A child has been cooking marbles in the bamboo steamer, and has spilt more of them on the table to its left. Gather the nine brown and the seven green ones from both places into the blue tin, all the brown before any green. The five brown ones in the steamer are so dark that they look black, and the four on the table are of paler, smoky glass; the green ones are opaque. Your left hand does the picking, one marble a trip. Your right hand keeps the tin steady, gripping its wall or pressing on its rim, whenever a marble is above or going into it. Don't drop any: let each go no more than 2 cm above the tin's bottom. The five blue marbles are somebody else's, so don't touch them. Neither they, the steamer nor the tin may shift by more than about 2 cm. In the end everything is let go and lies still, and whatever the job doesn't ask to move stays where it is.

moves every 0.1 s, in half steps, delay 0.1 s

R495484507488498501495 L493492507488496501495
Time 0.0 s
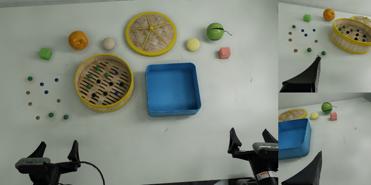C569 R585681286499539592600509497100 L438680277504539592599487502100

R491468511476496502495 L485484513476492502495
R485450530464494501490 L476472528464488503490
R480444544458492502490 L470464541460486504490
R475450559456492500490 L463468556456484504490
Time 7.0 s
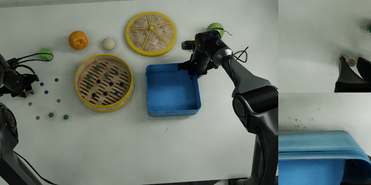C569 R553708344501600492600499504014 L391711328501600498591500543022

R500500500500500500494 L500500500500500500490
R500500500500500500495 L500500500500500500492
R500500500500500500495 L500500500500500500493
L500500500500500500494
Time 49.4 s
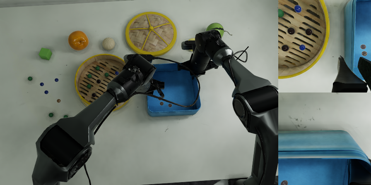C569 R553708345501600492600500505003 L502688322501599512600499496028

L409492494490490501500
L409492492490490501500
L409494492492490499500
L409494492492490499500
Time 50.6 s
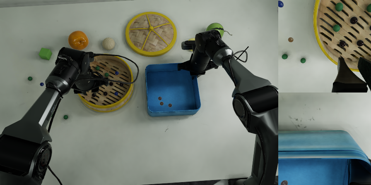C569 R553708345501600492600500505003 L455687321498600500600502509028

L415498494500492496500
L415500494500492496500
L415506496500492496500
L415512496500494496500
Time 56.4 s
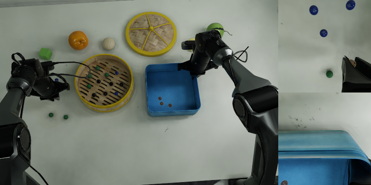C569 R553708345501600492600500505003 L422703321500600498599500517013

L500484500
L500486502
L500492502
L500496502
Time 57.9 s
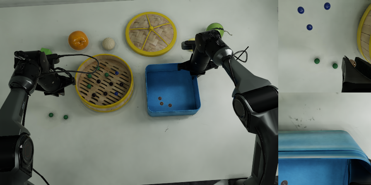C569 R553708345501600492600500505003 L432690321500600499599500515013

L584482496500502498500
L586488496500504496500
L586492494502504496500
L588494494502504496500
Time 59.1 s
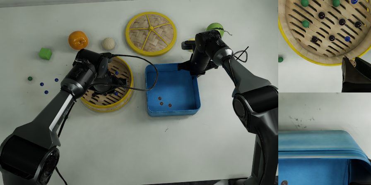C569 R553708345501600492600500505003 L475685320505600503600495505013

L588514494498506496500
L588514494498506496500
L588516494500506496500
L588518494500506496500
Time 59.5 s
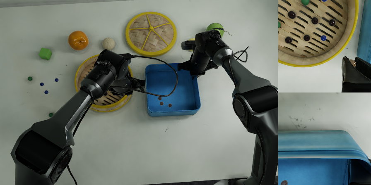C569 R553708345501600492600500505003 L490685319507600504600493500013

L590520494500506496500
L588520496500506496500
L588524496502506496500
L586526494502504496500
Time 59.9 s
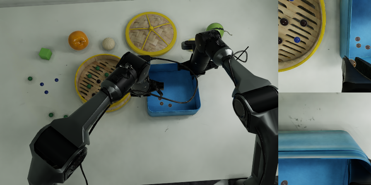C569 R553708345501600492600500505003 L504686319510599505599490496013

L586528494502504496500
L584536496500504496500
L584542496500504498500
L580546497498504498500
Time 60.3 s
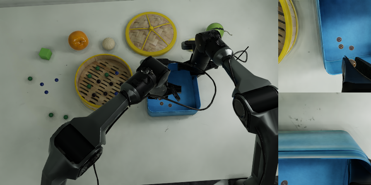C569 R553708345501600492600500505003 L519690318513599506599488493013

L574554495
L564560496498504500500
L544550496
L530550497
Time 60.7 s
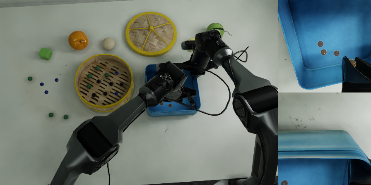C569 R553708345501600492600500505003 L530696317514599506599486491013

L522548500
L518548500
L518544502
L516534505
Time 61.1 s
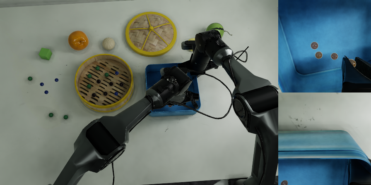C569 R553708345501600492600500505003 L533703316513599504599488491013

L513530507
L511530507500500500500
L509530505
L506532503
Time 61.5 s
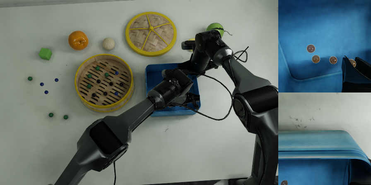C569 R553708345501600492600500505003 L535706316513599504599488491013

L504532502
L506528503
L504526502498500502514
L502524500498500502509
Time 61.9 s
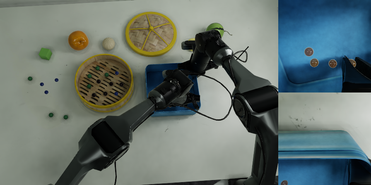C569 R553708345501600492600500505003 L535708317513599504599487491016

L502520500
L500514500
L500514498
L500512500
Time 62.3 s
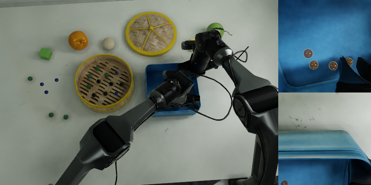C569 R553708345501600492600500505003 L536709317513599504599488491023

L500510500
L500506500
hold
hold
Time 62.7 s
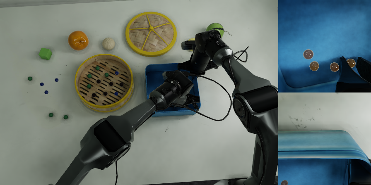C569 R553708345501600492600500505003 L535710316512599503599488491023

hold
L498478502504502498500
L496456502506502495500
L482434506506502495500
L473414511507502493500
L453414516506502497500
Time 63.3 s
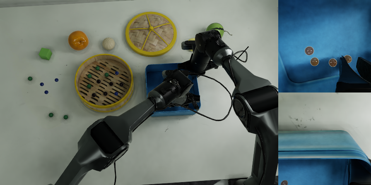C569 R553708345501600492600500505003 L535707316513599505599487491023

L435424518504502500500
L418440522502504504506
L409452520501504506506
L409458520501504506500
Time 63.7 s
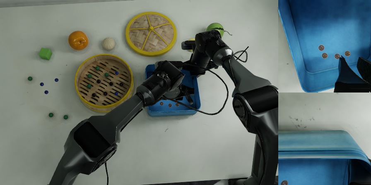C569 R553708345501600492600500505003 L527694320516598509598485489026

L405466521501506508500
L404472521501506508500
L403476519499506510500
L402482521499506510500
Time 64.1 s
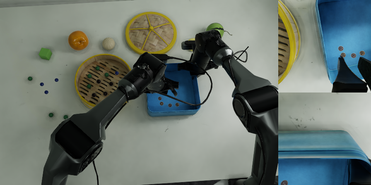C569 R553708345501600492600500505003 L514690324514599509598487487028

L402484521499506510500
L401488519499506510500
L401490519499506510500
L399492519499506512500
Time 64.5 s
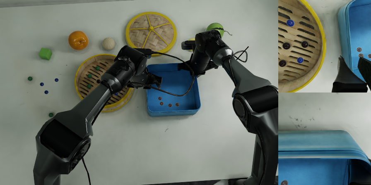C569 R553708345501600492600500505003 L500689328511599509598490485028

L399492519499506512500
L399494519499506510500
L399496517497506510500
L401496517497506510500
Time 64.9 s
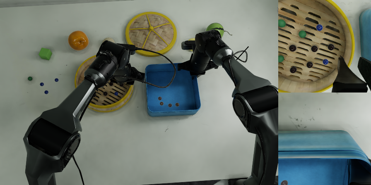C569 R553708345501600492600500505003 L486689332507599508598494483028

L401500517497506510500
L405502515497506508500
L413504512497504506500
L430502508499504506500
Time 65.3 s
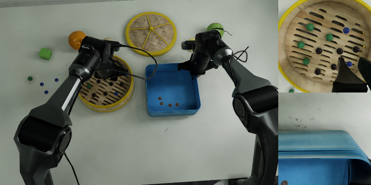C569 R553708345501600492600500505003 L472690335504600507598497481028

L446508505497504506500
L456512502496504504500
L464516501496502504500
L468520501494502505500
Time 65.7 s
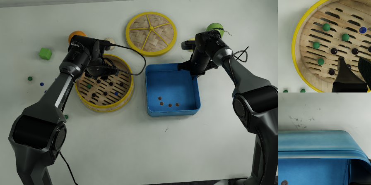C569 R553708345501600492600500505003 L465691337503600506598499479028

L472520503
L474516502
L480516502
L484518499
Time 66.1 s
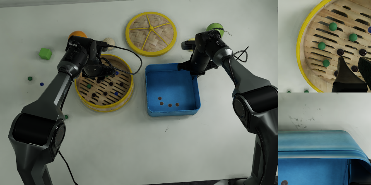C569 R553708345501600492600500505003 L462694337502600505598499479028

L486522499496500502500
L488518499
L488512497
L488504499
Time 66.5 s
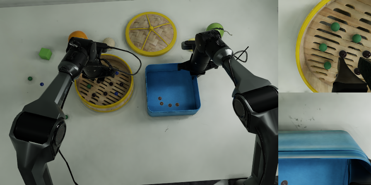C569 R553708345501600492600500505003 L462696337502600504598499479028

L488502499
L488502499
L488502499
L490502499
L494502499
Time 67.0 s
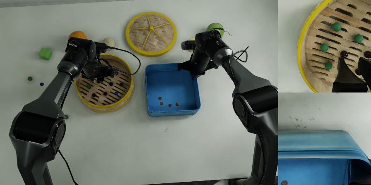C569 R553708345501600492600500505003 L461696337502600504598499480028

L496502496
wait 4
L500512502
L502522504
L503526506
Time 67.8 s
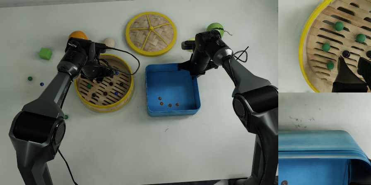C569 R553708345501600492600500505003 L460697337501600503598500479028

L503524508
L503518508
L503516508
L503518508
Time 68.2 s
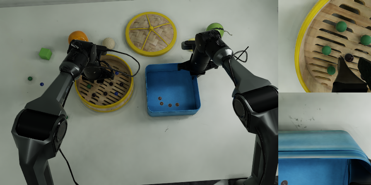C569 R553708345501600492600500505003 L460701337501600502598500479028

L503518508
L503516506
L503510506
L503504506
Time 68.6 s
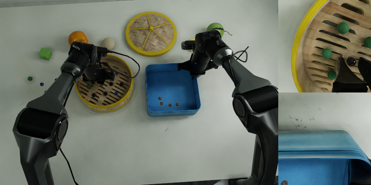C569 R553708345501600492600500505003 L460704337501600502598500479028

L503502506
L503500506
L503500506
L502500504
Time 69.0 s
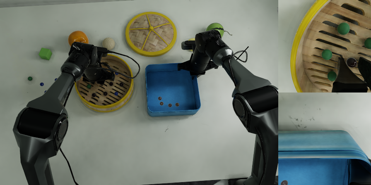C569 R553708345501600492600500505003 L460704337501600502598500479028

hold
hold
hold
hold
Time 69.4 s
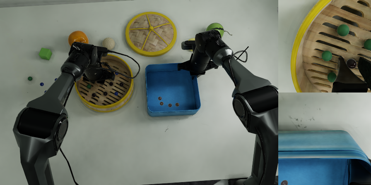C569 R553708345501600492600500505003 L461704338501600503598500479028

L500500500500500500495
L500500500500500500495
L500500500500500500490
L500500500500500500490
L500500500498500500490
